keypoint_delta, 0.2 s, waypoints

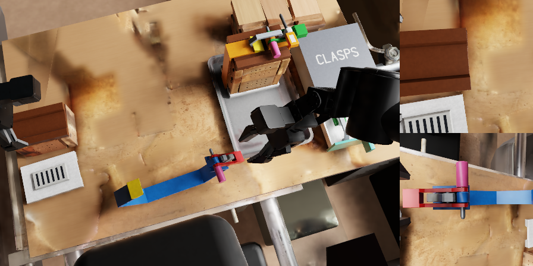R 112 818 231, -58 79 -21, -34 0 94, 43. L -399 822 287, 19 98 4, 17 0 -99, 94. Camera 932, 0 95 31, 100 0 0

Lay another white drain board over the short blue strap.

R500500500499500504502500496 L506502489474502497517498491
